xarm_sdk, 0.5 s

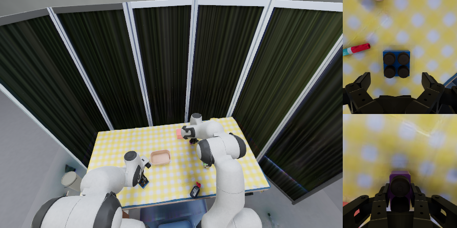R 638 -219 40, -1 0 -100, -95 -30 1, 31. L 322 213 98, 0 0 -100, -71 -70 0, 85. Camera -71 -7 1138, 70 -2 -72, -7 -100 -3
right.set_servo_cartesian([637.6, -218.8, 40.1, 179.3, 0.1, -72.5])
right.set_gripper_position(306)
left.set_servo_cartesian([321.9, 212.6, 97.9, 180.0, 0.2, -45.6])
left.set_gripper_position(848)

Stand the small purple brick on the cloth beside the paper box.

right.set_servo_cartesian([636.6, -219.1, 85.8, 179.6, 0.1, -72.5])
right.set_gripper_position(180)
left.set_servo_cartesian([320.6, 212.9, 98.8, 180.1, 0.1, -45.6])
left.set_gripper_position(849)
